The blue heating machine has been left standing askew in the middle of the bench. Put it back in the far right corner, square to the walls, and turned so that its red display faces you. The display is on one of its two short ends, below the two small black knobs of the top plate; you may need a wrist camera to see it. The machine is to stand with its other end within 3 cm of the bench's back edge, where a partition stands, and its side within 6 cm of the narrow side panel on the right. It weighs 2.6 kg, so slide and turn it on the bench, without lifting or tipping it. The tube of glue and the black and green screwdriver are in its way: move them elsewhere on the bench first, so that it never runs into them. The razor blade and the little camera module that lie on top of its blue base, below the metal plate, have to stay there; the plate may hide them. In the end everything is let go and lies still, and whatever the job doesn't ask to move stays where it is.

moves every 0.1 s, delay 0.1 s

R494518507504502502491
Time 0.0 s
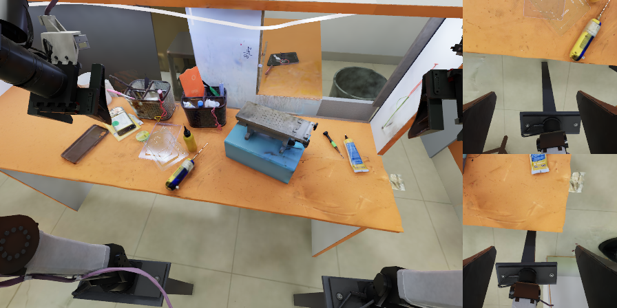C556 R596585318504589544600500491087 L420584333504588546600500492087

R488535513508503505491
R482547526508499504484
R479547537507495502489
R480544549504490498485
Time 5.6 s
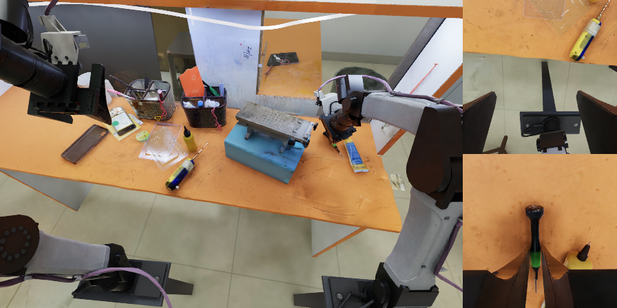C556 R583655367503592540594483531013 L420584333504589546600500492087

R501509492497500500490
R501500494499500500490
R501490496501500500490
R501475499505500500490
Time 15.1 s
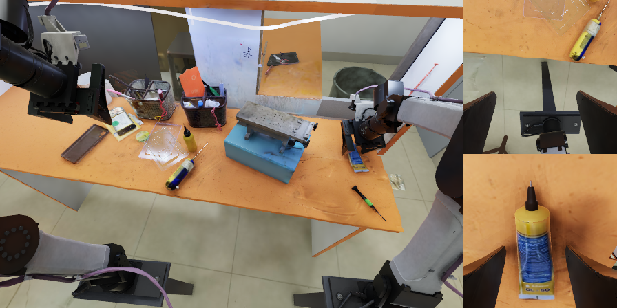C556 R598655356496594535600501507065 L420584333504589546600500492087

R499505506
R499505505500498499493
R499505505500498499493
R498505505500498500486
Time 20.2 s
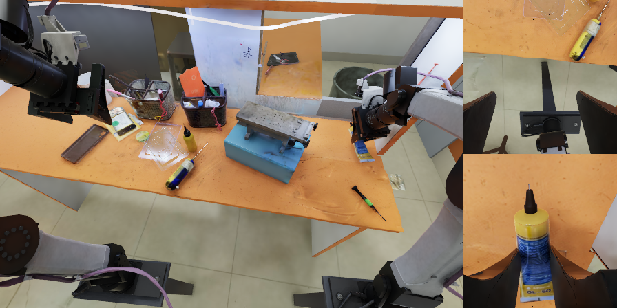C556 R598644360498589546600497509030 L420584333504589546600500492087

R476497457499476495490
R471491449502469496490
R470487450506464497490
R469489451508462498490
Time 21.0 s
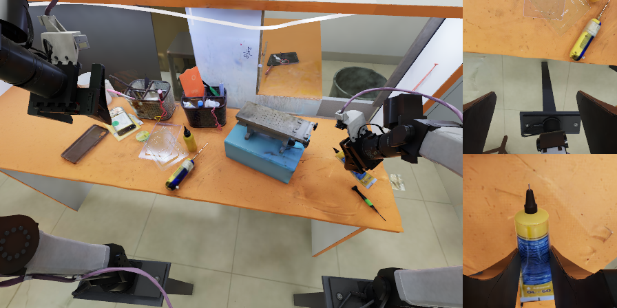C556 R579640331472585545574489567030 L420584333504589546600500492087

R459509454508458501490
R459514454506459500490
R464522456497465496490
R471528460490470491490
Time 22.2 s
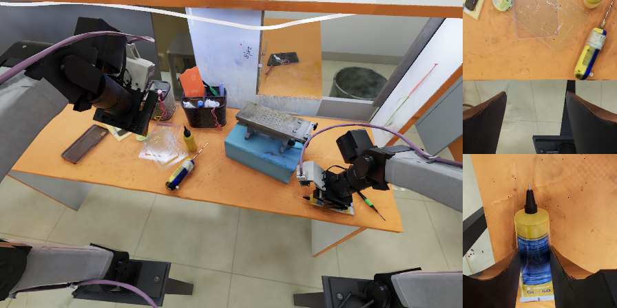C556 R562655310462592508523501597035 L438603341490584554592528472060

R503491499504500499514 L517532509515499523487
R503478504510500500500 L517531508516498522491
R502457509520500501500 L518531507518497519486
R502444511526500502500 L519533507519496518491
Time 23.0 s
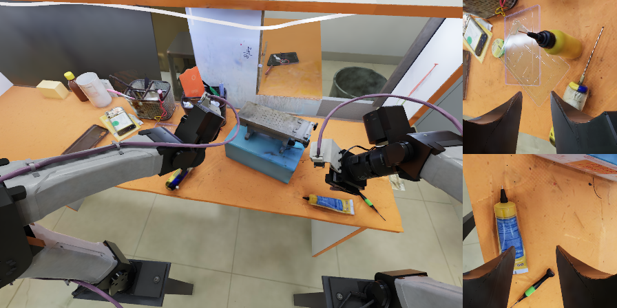C556 R563632322452584526527485595042 L462628348475550583580559488026

R504497566502492524493 L517529499525489497493
R504502567506491523495 L516528499525488493500
R504508567508491523492 L513525500524488488500
R503512567509491522495 L512524500522488484500
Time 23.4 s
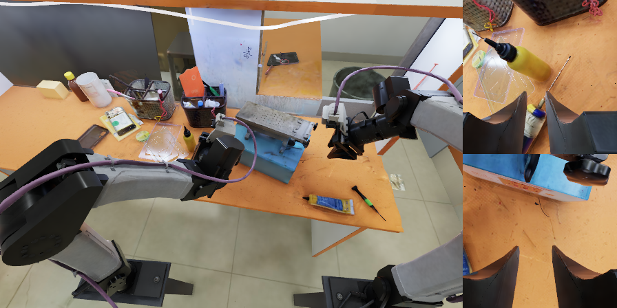C556 R566634347434571525524488596033 L473637351474527593588546511020

R495520563505492524495 L509521501519489482500
R487525558501492525500 L508519502517491481500
R474523536492493524500 L505515503515492482500
R466518517485494522500 L504514502512494484500
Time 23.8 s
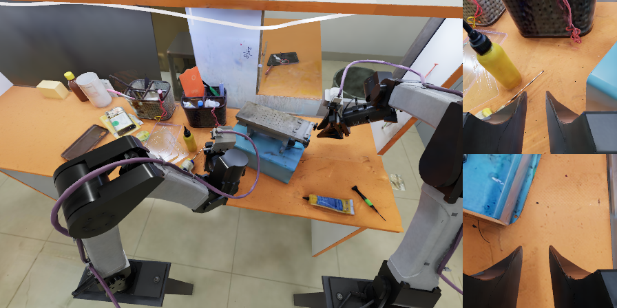C556 R564643368419555521520492598029 L478642354472512595595517526020

R466507502484496517500 L503512502509495488500
R466501495486497513500 L502510502506496490500
R478498493490499508500 L501508501503497495500
R489499494493500506500 L501504500502498497500
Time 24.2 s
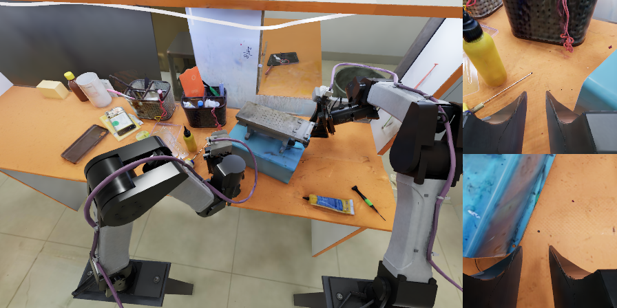C556 R554644370412546510515506599029 L479645355470508595595503530020

R497502495494501504500 L501502500
R499504495494501503500
R499505495494501503500
R499505495495501503500
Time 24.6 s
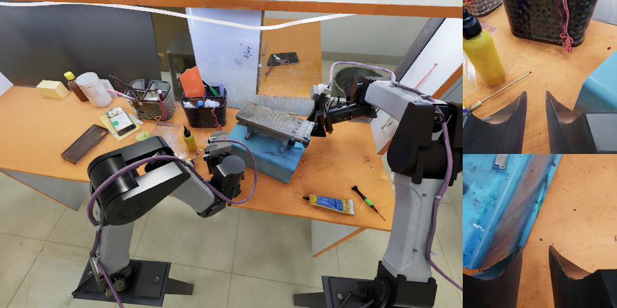C556 R554643370412546510515507599029 L479645355470508595595502530020

R499505495495501503500
R499505494495501503500
R499505494495501502500
R500506494495501502500 L502498501
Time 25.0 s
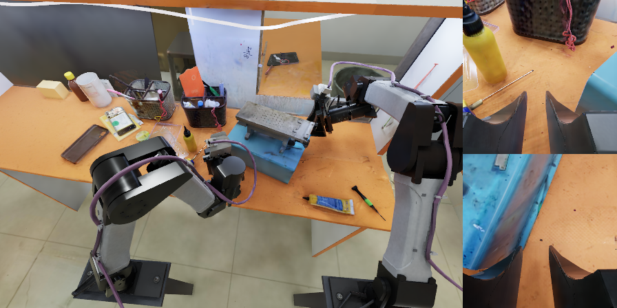C556 R553643370411545510515507599029 L479645355469507595595502531020

R500506493494501502500 L502498500
R499506493494501502500
R499506494495501502500
R499506493495501502500 L503500503
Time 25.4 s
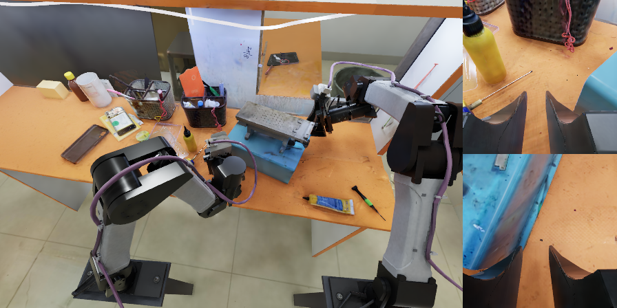C556 R553643370411545510515508599029 L479645355469507595595501531020

R497506490495501502500 L504500507
R495506486495501502500 L506500510
R493505480494501502500 L506501512
R491498480494500503500 L507500511499502500500
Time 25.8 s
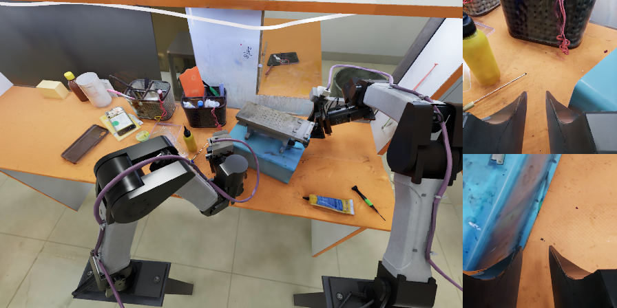C556 R553648368411545509515510598029 L482645357469506595595499531020

R491490483496500503500 L506500509499503500500
R492486486498500503500 L507498508500503498500
R491487486497500503500 L507498508500504497500
R488487483495500504500 L513493510502506495500
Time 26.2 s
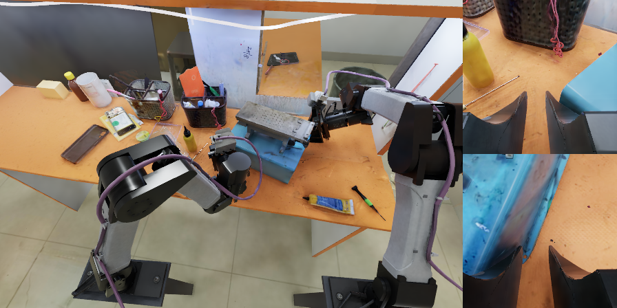C556 R552648366411545509515510598028 L483644358469506595595499531019

R484486480494500505500 L520488511503508492500
R484486479493499505500 L528480514505510488500
R483486479492499506500 L536472516507512483500
R485486478492501506500 L537471520508514484500
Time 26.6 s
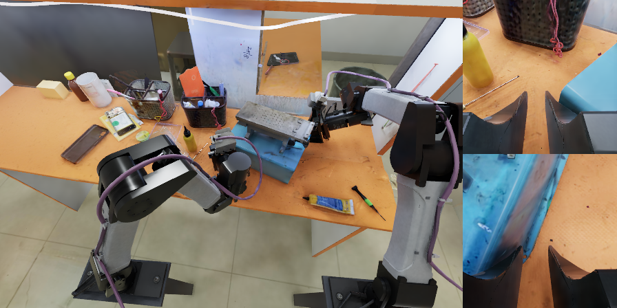C556 R552648366412546510516508598027 L483644358469506595595499531018

R486486477492503507500 L538471524508517484500
R488486474491506507500 L542470529508522485500
R489487473491508508500 L547470532508526487500
R490487470490510508500 L553470535508531488500
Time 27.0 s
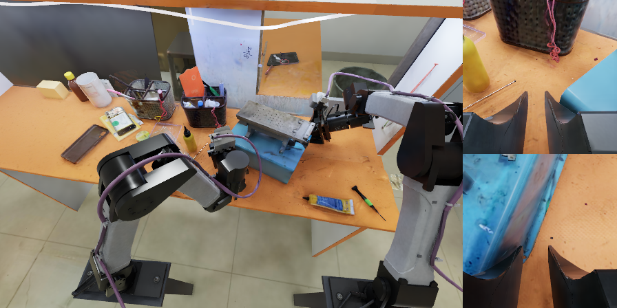C556 R553647365413545519524505597027 L484642362473505596596495527017

R492489467488512508500 L558471536507534490500
R493492465487513508500 L563471536507537491500
R492493464486513508500 L565471534507538491500
R492496463486513508500 L569471530507540491500
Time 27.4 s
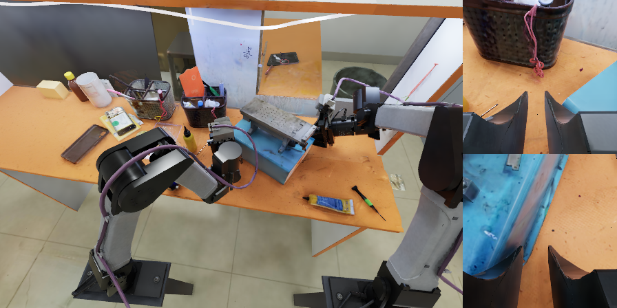C556 R555645362416543532537503593027 L487642370485505599599495516017

R492498463486513508500 L573471526507541491500
R491499462486513509500 L576472522507542492500
R490501461486512509500 L578472518507542492500
R488501461486512510500 L581473513506543493500
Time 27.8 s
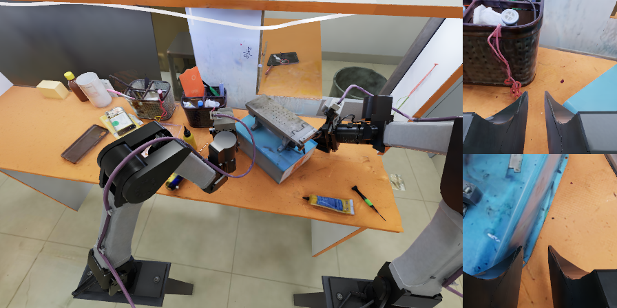C556 R559644358424543549556503583027 L493641380503504600600495497017

R487502461487511510500 L583474509506544493500
R486503461487511510500 L586474505505545493500
R484503462488510510500 L588475500505545493500
R497505469490513508500 L589476494504545493500
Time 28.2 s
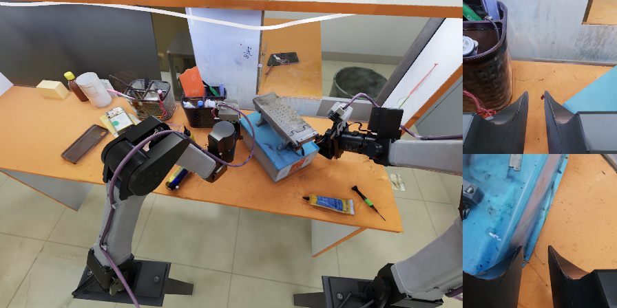C556 R561643354434543562570504571027 L501640387521503598598496479017

R510507476492516505500 L590478489504545494500
R520499484492511504500 L591479485504544494500
R529491492492507503500 L592480481503543494500
R536483492493509498509 L592481475502542494500
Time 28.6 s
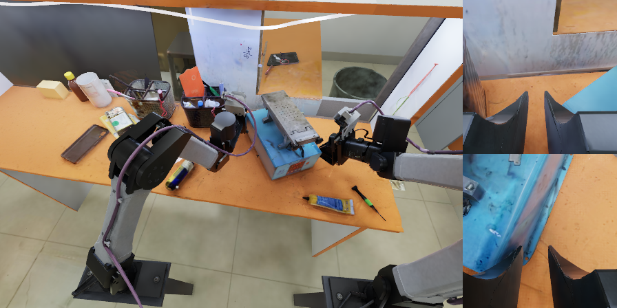C556 R567644349440548564577514562029 L510639393536503593593497464017

R541471493497511493509 L592482471502542494500
R541469484498512490511 L593483466502542494500
R543472479497513489507 L594484462502542495500
R542478471496514490510 L585484459501539495500
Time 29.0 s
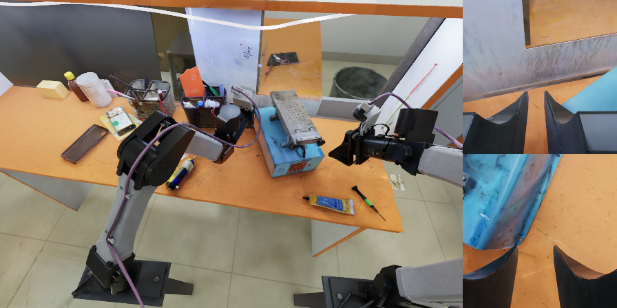C556 R576636344448555565583515553042 L518639397547502588588497453017

R540481467496514491507 L575484456501535495500
R538483463496514492510 L548503467498525499500
R535487459495514493506 L525520480497517503500
R533490457494514493509 L504524487496512504500
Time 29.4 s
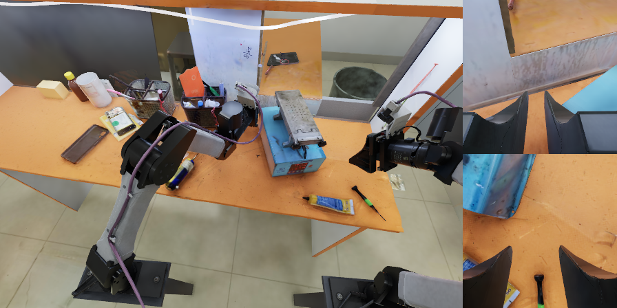C556 R587630332461562568591513540054 L520639397551503586586498449017

R531492455493514493506 L483529493496508506500
R530494455493515493500 L472529483496492505515
R530494456494515492500 L464524474497475503514
R528487459497515489500 L466510458497469502526
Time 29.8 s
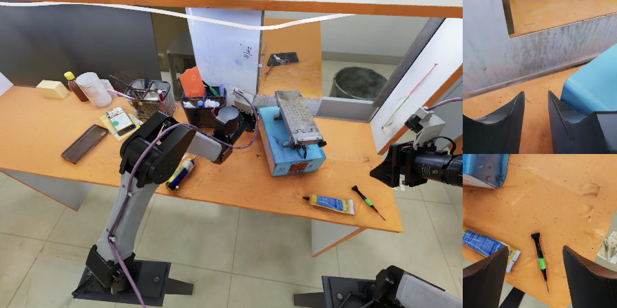C556 R596625317477569569597511522060 L513649391544509590590500456036

R526481461500514487500 L474494442498471500519
R525489467497512489500 L486481445501477499519
R525500472492511493500 L492476457504480499509
R519506482492508496500 L490482477503485500505
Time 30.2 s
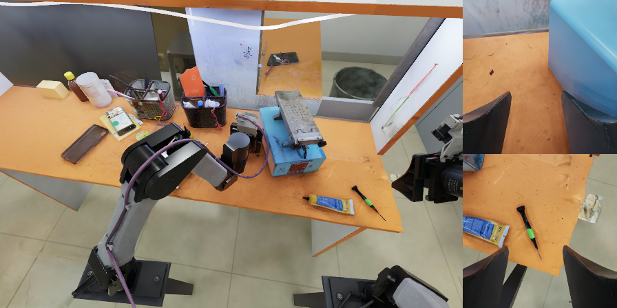C556 R601621308490571569599503511060 L514649374527509596596501473059

R513506489494505497500 L487489490501490500500
R507504493496503497500 L486488499501493499500
R505503494497502498500 L488488501501496499500
R504503494497502499500 L491488501
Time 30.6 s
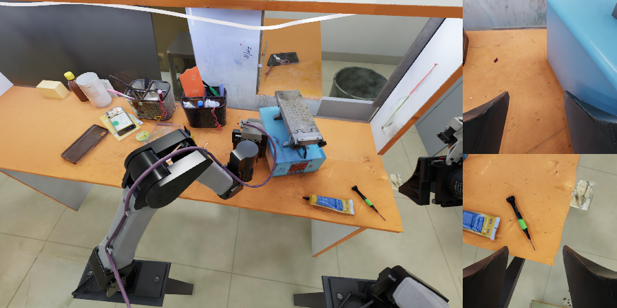C556 R604621307493574567600502508060 L513649371520509598598502480059

R504503494 L492488500
R504503494 L493488500
R504503494 L493488500
R504503495 L494488500
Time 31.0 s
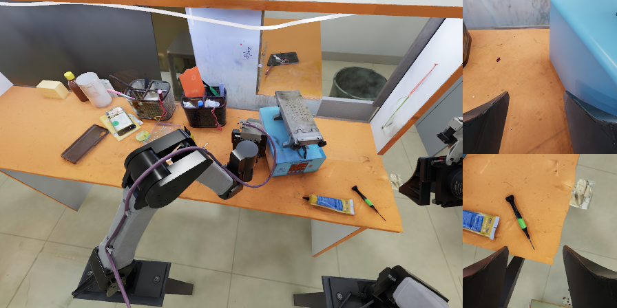C556 R604621307493574567600502508060 L513649371519509598598502480059

R504503495 L493488500
R503502496 L494488500
R503502496 L494488500
R502502496 L494488500
R502502496 L494487500
R502502496 L494488500
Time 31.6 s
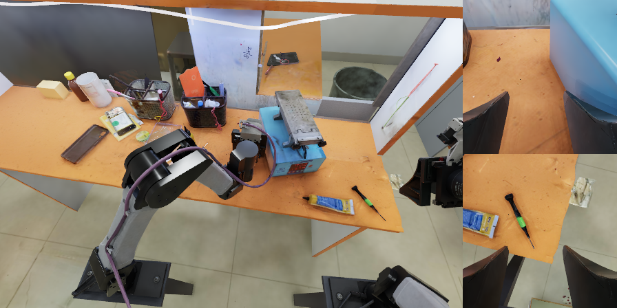C556 R604622306493574567600502508060 L512649371519509598598502480059

R502502496 L495489501
R502502496 L495492501
R502501497 L495493501
R501501498 L495493501
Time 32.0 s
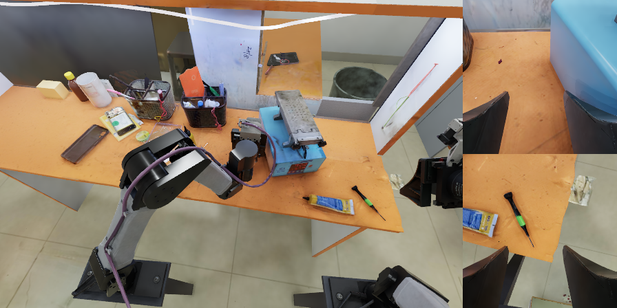C556 R604622306494575566600502507060 L512648371519509598598501480059

L495493501
L495493501
L496494502
L496497502
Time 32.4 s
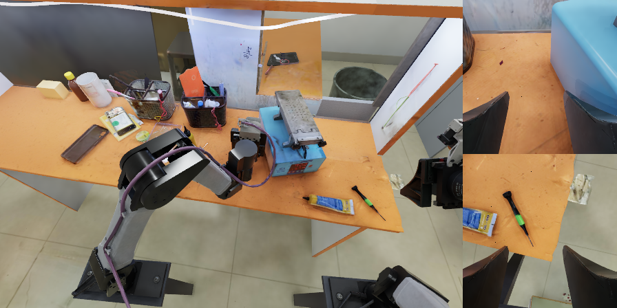C556 R605622306494575566600501507060 L512646371519508598598501481059

L497500501
hold
hold
hold
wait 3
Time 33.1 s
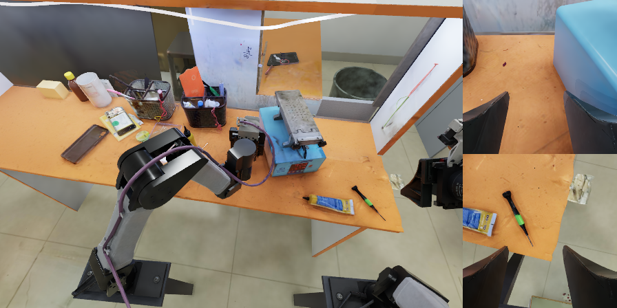C556 R605622306495575566600501507060 L511646371519508598598501481059

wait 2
L505500502
L510500504
L516496503501502499500
L522492503502504496500
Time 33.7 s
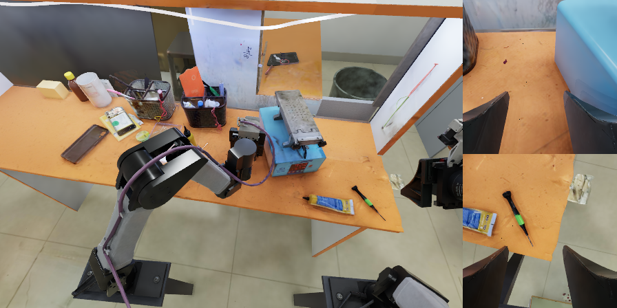C556 R605622306495575566600501507060 L511646371519509598598502481059

L525492500502506495500
L527492499502507495500
L536486494502510492500
L545479489503513489500
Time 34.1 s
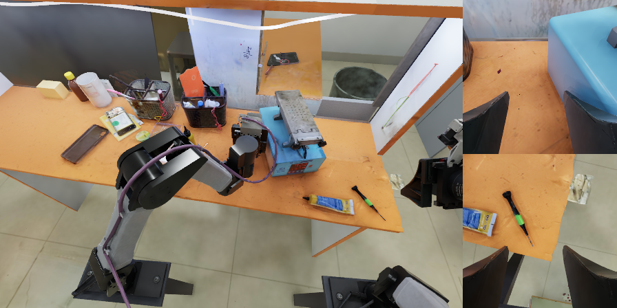C556 R605622306495575566600501507060 L514643372521507597598499479059

L555465483505516484500
L570448478507521478500
L573448479507522479500
L576449480507523480500
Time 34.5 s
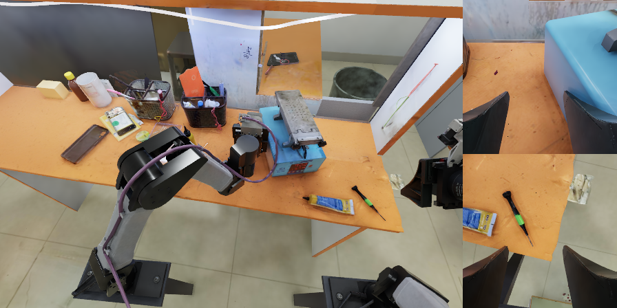C556 R605622306495575566600501507060 L514643372520507598598498480058

L583448480507524480500
L589448480507526480500
L596449479507527480500
L600451478507528480500
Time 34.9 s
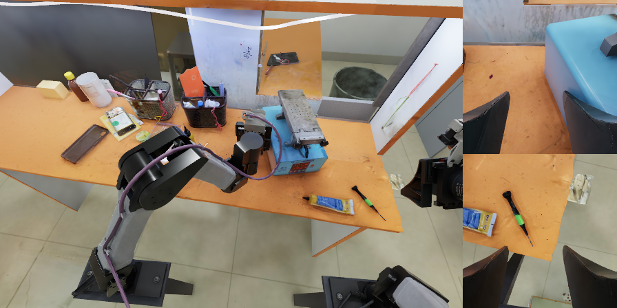C556 R605622306495575566600501507060 L518641374521507597598497479057

L602452476507529480500
L602455473507530481500
L602456470506530481500
L604457468505531481500
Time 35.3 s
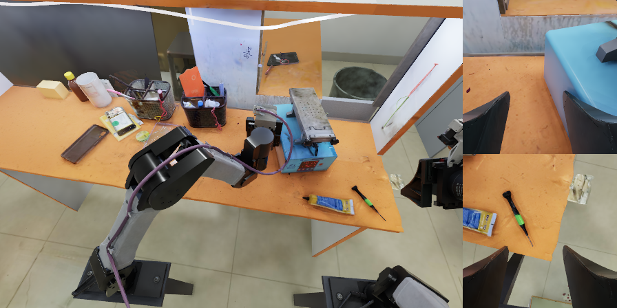C556 R605622306495575566600501507060 L528639376526505596597497474057

L604458465505531481500
L604459463505531481500
L604460459504532482500
L605462456504532483500
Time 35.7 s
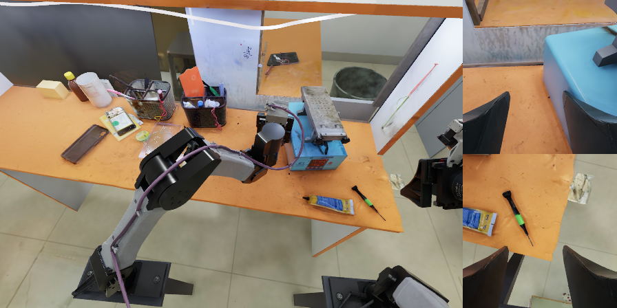C556 R605622306495575566600501507060 L536637378529505595596496471057

L605463453504532483500
L606464451504533483500
L607465447503534483500
L608466444503534483500
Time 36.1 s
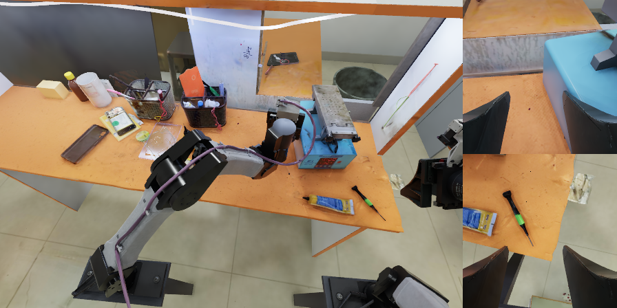C556 R605622306495575566600501507060 L546636380533504594594497467056

L608467441502535484500
L500500500500500500500
L500500500500500500500
L497501498
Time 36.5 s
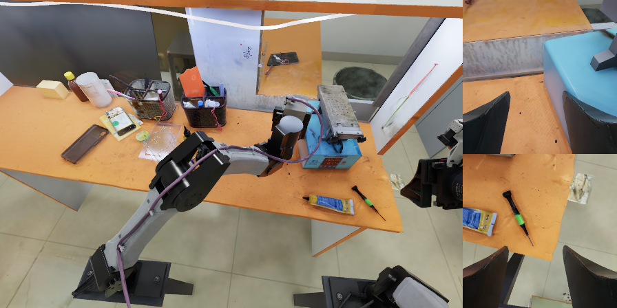C556 R605622306495575566600501507060 L547637380533506594594499467059

L500498497
L502497497
L503493498
L504492499501502497500
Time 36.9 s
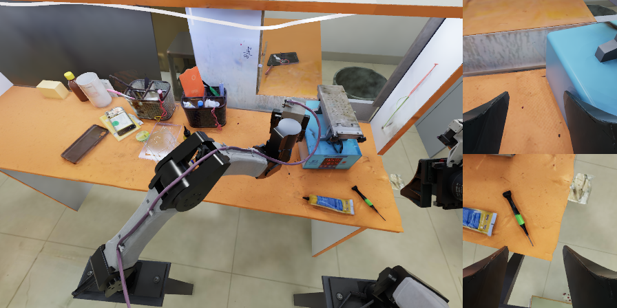C556 R605622306495575566600501507060 L546638379533507594594499467059

L504492499501502497500
L504493499
L503493499
L503493499
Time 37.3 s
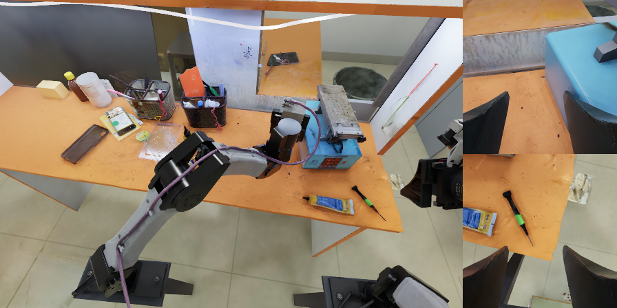C556 R605622306495575566600501507060 L546637379534506594594499466059

L503494499
L502496499
L502496499
L502496499
L502496499
L502496500
L496498501500501501500
L490501502499502503500
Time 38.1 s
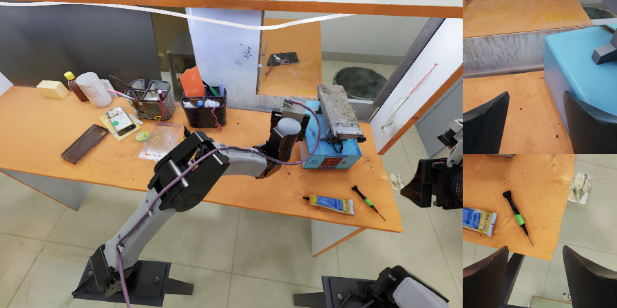C556 R605622306495575566600501507060 L546637379534507594594499466059

L490510508
L494518514
L502524514
L508531511
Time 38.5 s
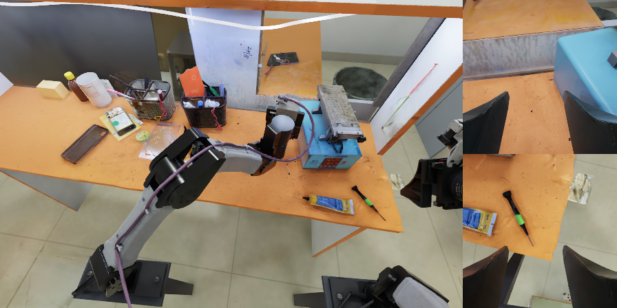C556 R605622306495575566600501507060 L542637383534506594594498466059

L514532507499502503500
L517527503499502503500
L521517498500503501500
L525512492500505500500
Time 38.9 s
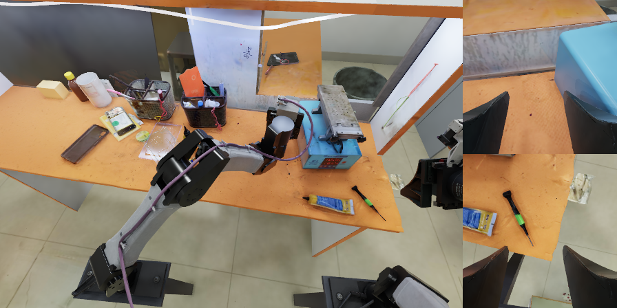C556 R605622306495575566600501507060 L545640385535505594594498465059

L526511487500507499500
L530511482499509499500
L541502473500512495500
L550490466500515491500
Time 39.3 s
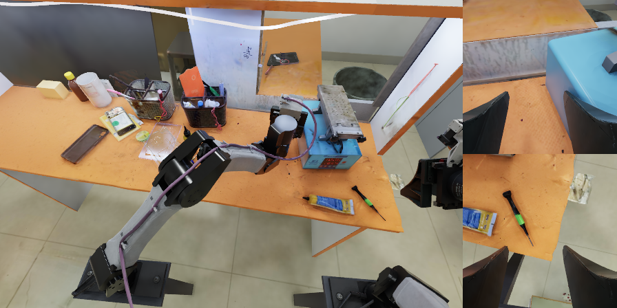C556 R605622306495575566600501507060 L547639384537505593593497463059

L566466453502521485500
L582443440504527479500
L583444440504527480500
L584445441504528480500
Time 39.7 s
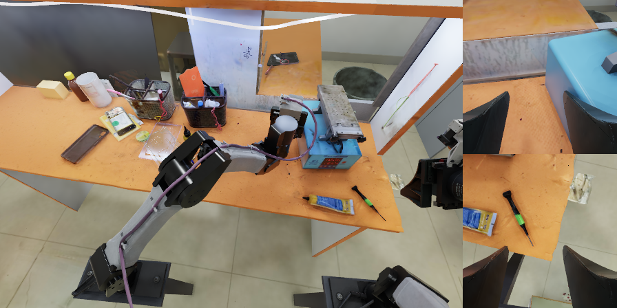C556 R605622306495575566600501507060 L547639384535505594594496465058

L588445440504530480500
L592444439505531480500
L596445438505532480500
L599448436505533481500
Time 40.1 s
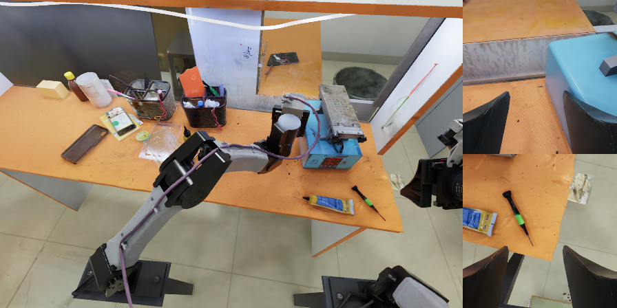C556 R605622306495575566600501507060 L549637384535505593593496465057

L600450435504533481500
L600451433504533480500
L599453431504534480500
L598455430503534481500
